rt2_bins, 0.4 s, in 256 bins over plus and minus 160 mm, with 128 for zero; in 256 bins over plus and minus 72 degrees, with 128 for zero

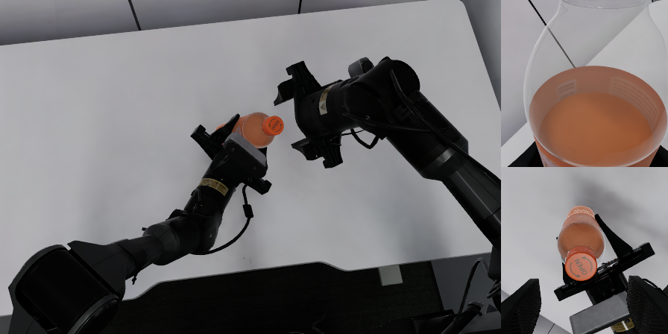R 328 -80 300, 33 31 -89, -87 -27 -42, 61. L 384 -20 154, 82 -49 -29, -58 -67 -47, 60. Camera 24 22 953, 35 -4 -94, -13 -99 0

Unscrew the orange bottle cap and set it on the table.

0 139 143 101 129 127 128 130 128 128 128 128 128 128 205
